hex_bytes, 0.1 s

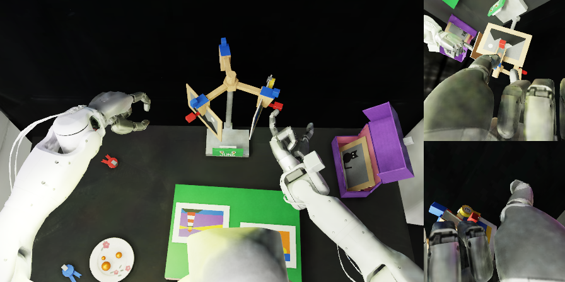R 241 979 563, 41 -27 87, 91 14 -39, 93, tips -62 -45 199, -60 -152 199, -22 -77 99, -1 -79 92, 17 -86 81. L -182 891 521, 51 84 15, -6 -14 99, 27, tips -45 80 195, -44 115 196, -20 76 100, 0 78 94, 19 84 83. Camera 1232, 0 90 45, 100 1 0

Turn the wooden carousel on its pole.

7F480884C80D8137D7000800800800800800800800800800800800800800800800800800800800800800B40800800800800800800800800800800800800800800800
